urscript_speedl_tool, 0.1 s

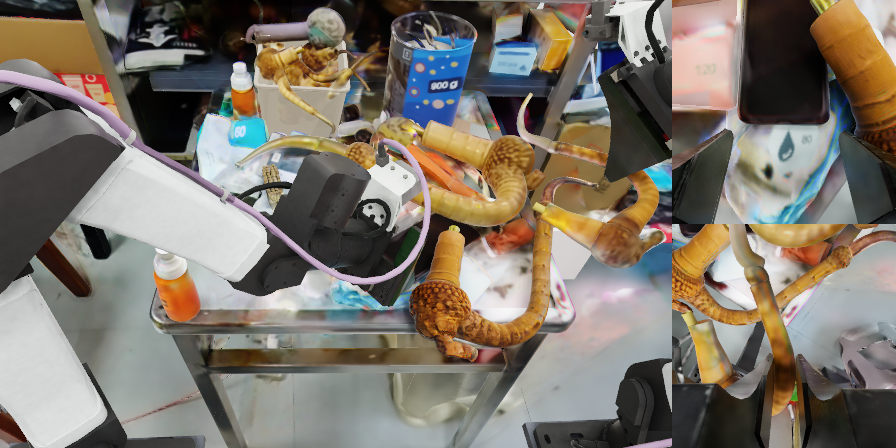R 315 326 393, -28 89 36, 80 1 60, 17. L 81 511 400, 68 53 52, 64 -7 -77, 86. Camera 556, 2 74 67, 100 -3 0

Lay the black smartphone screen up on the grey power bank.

speedl(in_tool([0.000, 0.000, 0.000, 0.00, 0.00, 0.00]), a=5) # right
rq_move(254) # right
speedl(in_tool([-0.003, 0.003, 0.025, 0.00, 0.00, 0.00]), a=5) # left
rq_move(1) # left
